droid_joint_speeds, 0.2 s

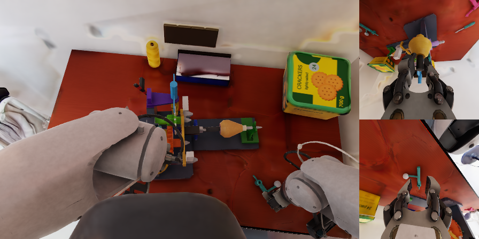R joints 87 -61 -97 -138 -144 2 -35, 244 -296 60, -1 1 -100, -58 82 2, 37. L joints -84 -76 40 -111 95 -37 52, 316 35 270, 21 -6 -98, 26 97 -1, 18. Camera 167 -24 852, 37 0 -93, 0 -100 0

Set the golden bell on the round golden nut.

[0.00, 0.00, 0.00, 0.00, 0.00, 0.00, 0.00, 0.70, -0.03, -0.05, 0.06, -0.02, -0.07, 0.07, -0.05, 1.00]
